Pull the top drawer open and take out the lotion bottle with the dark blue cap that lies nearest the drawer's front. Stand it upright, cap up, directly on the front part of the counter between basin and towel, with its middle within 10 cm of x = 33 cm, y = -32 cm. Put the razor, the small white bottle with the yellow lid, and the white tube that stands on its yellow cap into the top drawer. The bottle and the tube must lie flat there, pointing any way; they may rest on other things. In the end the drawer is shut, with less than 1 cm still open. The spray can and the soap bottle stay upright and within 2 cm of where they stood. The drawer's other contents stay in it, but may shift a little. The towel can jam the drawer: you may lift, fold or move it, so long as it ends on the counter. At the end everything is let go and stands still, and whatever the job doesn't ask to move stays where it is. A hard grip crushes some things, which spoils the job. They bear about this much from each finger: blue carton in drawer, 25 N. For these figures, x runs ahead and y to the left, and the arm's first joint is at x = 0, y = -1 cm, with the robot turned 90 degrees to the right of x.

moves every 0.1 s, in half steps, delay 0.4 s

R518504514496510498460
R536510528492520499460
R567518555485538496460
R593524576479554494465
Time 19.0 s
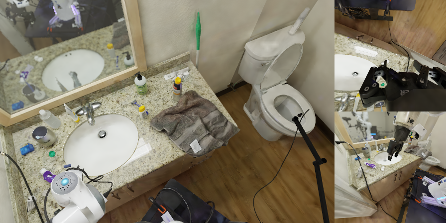C563 R406741264474596487441474424088e519638215

R619528589473566495474
R634528595471574495484
R642524594471576495493
R643520590473578497500
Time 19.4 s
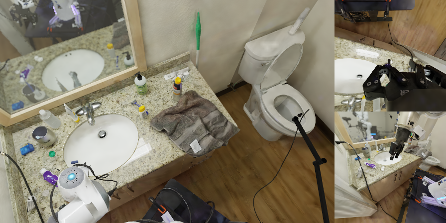C563 R411744269474596486433472431061e519638214

R645514586475576497500
R647512583479574496500
R651508581483570496500
R654508580487568495500
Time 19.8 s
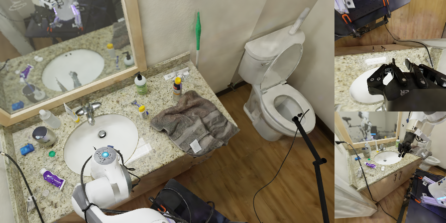C563 R430749285472594483413468463040e519638213

R656506578489568495500
R658508578491568495500
R660508578493572495500
R663510584495574495500
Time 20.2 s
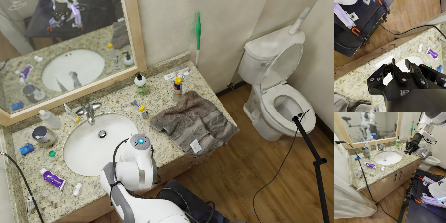C563 R452752300466593486406466501040e519638211

R665512585495578495500
R667514585495582495500
R671518583495586495500
R671520581495590495500
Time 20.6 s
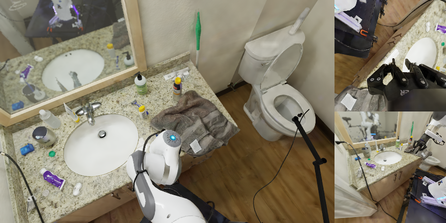C563 R473753309463593493411467530040e519639209

R670522577496594496500
R668524577498596498500
R659524572498592498500
R651524567498588498500
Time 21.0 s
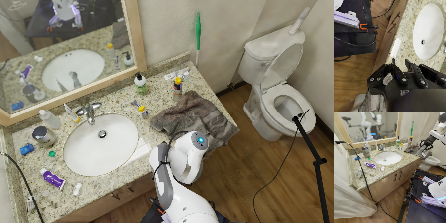C563 R500755322465593510433468567040e516638211

R628520559496576498500
R611518553496566500500
R586514544498550500500
R569510536498540500500
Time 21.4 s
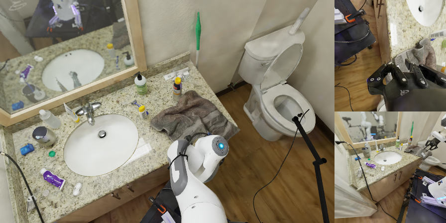C563 R525758331473593524470468590040e514637218

R543506525498526500500
R526502519500516500500
R516498514500510500500
R512496513500508500500
